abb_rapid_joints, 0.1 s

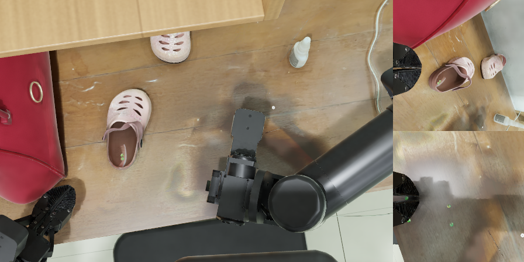R joints -72 -29 122 -134 -143 -46 -74, 211 -38 12, 5 -1 -100, -34 -94 -1, 6. L joints 73 45 26 -141 28 13 -14, 241 246 88, 62 -48 -62, -62 -79 0, 0. Camera 160 30 1069, 16 -2 -99, -15 -99 0
T_ROB_R: MoveAbsJ [-71.9,-29.2,122.3,-134.1,-142.8,-45.9,-73.6], vmax, fine, tool0;
T_ROB_R: g_MoveTo 5.6;
T_ROB_L: MoveAbsJ [73.2,45.1,25.8,-140.9,27.6,13.0,-13.9], vmax, fine, tool0;
T_ROB_L: g_MoveTo 0.0;

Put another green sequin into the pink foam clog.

T_ROB_R: MoveAbsJ [-73.3,-29.9,121.4,-136.4,-143.5,-46.6,-75.6], vmax, fine, tool0;
T_ROB_R: g_MoveTo 4.8;
